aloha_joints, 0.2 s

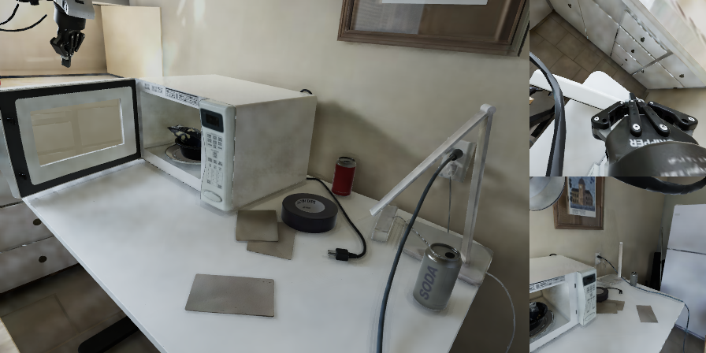R joints -102 -32 139 -79 43 115 81, 461 613 356, -5 42 -91, 80 56 21, 0. Camera 58 -508 479, 71 59 -39, 66 -75 7
[-1.777, -0.558, 2.433, -1.386, 0.756, 2.012, 1.416, 0.00]

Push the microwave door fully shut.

[-1.813, -0.675, 2.447, -1.260, 0.825, 1.962, 1.436, 0.00]
